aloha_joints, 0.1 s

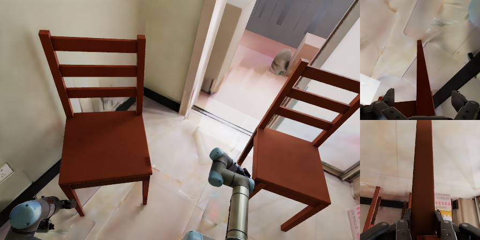R joints 68 -77 88 -101 -150 88, 499 -612 360, -33 -80 -51, 94 -34 -7, 37. L joints 72 -126 113 -105 -83 -16, 379 353 409, 47 -2 -88, 1 100 -2, 87. Camera -10 8 1447, 66 -15 -74, -5 -99 16
[1.252, -2.194, 1.965, -1.827, -1.453, -0.271, 1.00, 1.191, -1.341, 1.542, -1.754, -2.615, 1.533, 0.42]

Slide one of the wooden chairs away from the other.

[1.252, -2.194, 1.965, -1.827, -1.453, -0.271, 1.00, 1.174, -1.372, 1.586, -1.828, -2.619, 1.476, 0.00]
